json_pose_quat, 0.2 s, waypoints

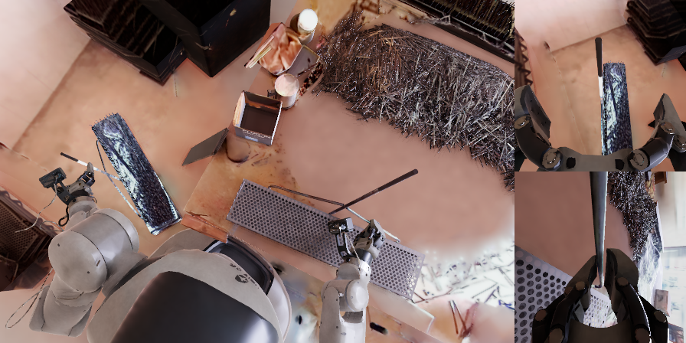R 470 -194 165, 90 12 -41, 42 -40 81, 8. L -9 662 33, 29 86 -41, 95 -30 6, 126. Camera 175 5 1265, 17 15 -97, 65 -76 0
{"right": {"position": [0.470, -0.194, 0.165], "rotation": [0.252, 0.684, 0.487, 0.481], "gripper": 0.008}, "left": {"position": [-0.009, 0.662, 0.033], "rotation": [0.303, -0.667, -0.509, -0.452], "gripper": 0.126}}

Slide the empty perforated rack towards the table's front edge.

{"right": {"position": [0.463, -0.184, 0.163], "rotation": [0.242, 0.683, 0.492, 0.482], "gripper": 0.000}}
